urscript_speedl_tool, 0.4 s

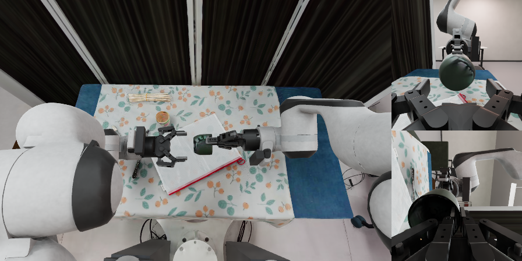R 47 666 248, -100 1 -3, -1 -100 0, 6. L -44 701 244, 100 1 3, 3 -1 -100, 85. Camera 864, -1 92 40, 100 1 0

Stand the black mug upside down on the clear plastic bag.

speedl(in_tool([0.001, 0.000, 0.001, 0.00, 0.00, 0.00]), a=5) # right
rq_move(255) # right
speedl(in_tool([0.005, -0.001, 0.107, 0.00, 0.00, 0.00]), a=5) # left
rq_move(0) # left
